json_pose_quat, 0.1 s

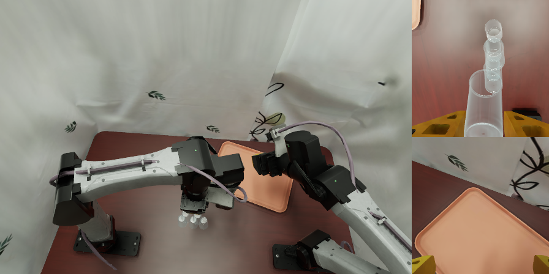R 245 -166 228, 67 33 -66, 43 -90 -1, 69. L 94 38 200, 3 4 -100, -100 2 -3, 25. Camera -138 4 871, 55 3 -83, 8 -100 2
{"right": {"position": [0.245, -0.166, 0.228], "rotation": [0.093, -0.889, -0.200, -0.400], "gripper": 0.069}, "left": {"position": [0.094, 0.038, 0.200], "rotation": [0.025, -0.701, 0.712, 0.002], "gripper": 0.025}}

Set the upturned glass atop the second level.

{"right": {"position": [0.248, -0.165, 0.234], "rotation": [0.086, -0.888, -0.200, -0.404], "gripper": 0.070}, "left": {"position": [0.091, 0.045, 0.186], "rotation": [0.036, -0.707, 0.706, 0.012], "gripper": 0.023}}
